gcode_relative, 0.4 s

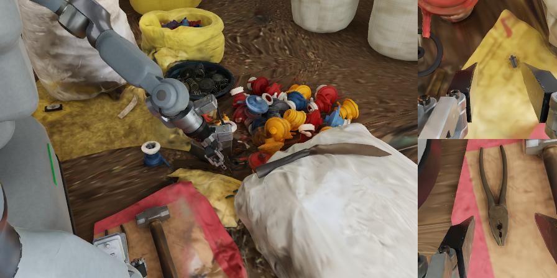R 121 -302 145, 7 67 -73, 99 -11 0, 54. L 497 -96 100, 48 -23 -85, -40 -92 2, 38. Camera 116 -747 836, 33 69 -64, 90 -44 -1

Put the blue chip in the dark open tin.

T1 G91 G1 X0.0 Y0.0 Z0.0 A0.0 B0.0 C0.0 S54.4
T2 G91 G1 X-17.7 Y-31.5 Z-18.6 A-0.3 B-0.1 C-1.5 S35.3
